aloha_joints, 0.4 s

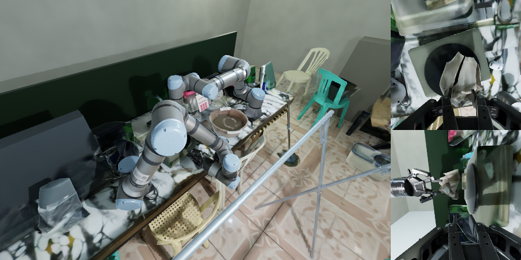R joints -30 -120 -106 -133 142 270, 92 -255 930, -99 -15 0, 0 0 -100, 28. L joints 185 -131 -46 -93 90 101, -69 -209 1005, 0 1 -100, 11 99 1, 39. Camera 629 -682 1720, -56 49 -67, 66 75 1
[3.225, -2.291, -0.800, -1.626, 1.573, 1.756, 0.45, -0.524, -2.102, -1.851, -2.329, 2.470, 4.710, 0.32]

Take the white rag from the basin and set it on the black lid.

[3.219, -2.362, -0.763, -1.588, 1.572, 1.750, 0.00, -0.524, -2.102, -1.851, -2.329, 2.470, 4.710, 0.33]
